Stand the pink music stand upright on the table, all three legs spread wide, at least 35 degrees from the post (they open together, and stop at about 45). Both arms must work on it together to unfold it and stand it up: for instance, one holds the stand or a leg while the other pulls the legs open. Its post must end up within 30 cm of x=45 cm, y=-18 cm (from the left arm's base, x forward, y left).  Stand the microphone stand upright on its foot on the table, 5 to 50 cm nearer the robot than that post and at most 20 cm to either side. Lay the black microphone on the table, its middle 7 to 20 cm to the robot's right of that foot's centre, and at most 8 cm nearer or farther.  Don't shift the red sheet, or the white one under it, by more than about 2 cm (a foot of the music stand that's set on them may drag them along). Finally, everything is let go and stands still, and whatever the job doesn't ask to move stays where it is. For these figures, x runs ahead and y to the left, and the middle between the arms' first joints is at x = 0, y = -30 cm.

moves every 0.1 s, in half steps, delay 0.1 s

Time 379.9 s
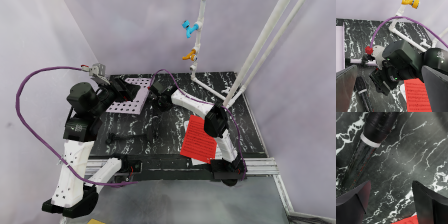C559 R485688361472592526580507560058 L458609349541511591585459467087

R491544487485554492500
R493552490484552490500
R497552495488548488500
R496546496488548490500
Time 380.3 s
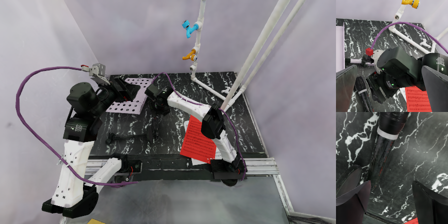C559 R480689354476594523591513540058 L458609349541511591585459467087

R498542501493538490500
R500542504495534489500
R502542508496532488500
R501542511497530490500
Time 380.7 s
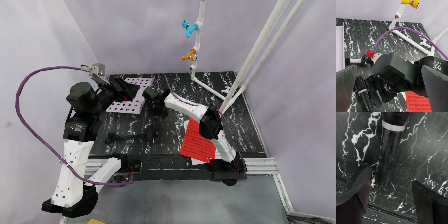C559 R478689350479595521595515528058 L458609349541511591585459467087

R501544511497528490500
R504544512496526488500
R504544512496526488500
R504544512496526488500
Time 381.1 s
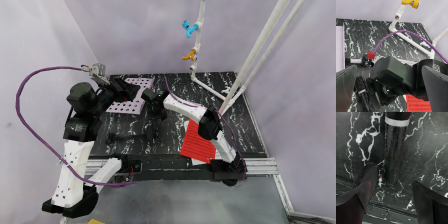C559 R476690348479596520596516521058 L458609349541511591585459467087

R506542513498522487500
R509540518501516488500
R509538522502514490500
R511540526503512487500
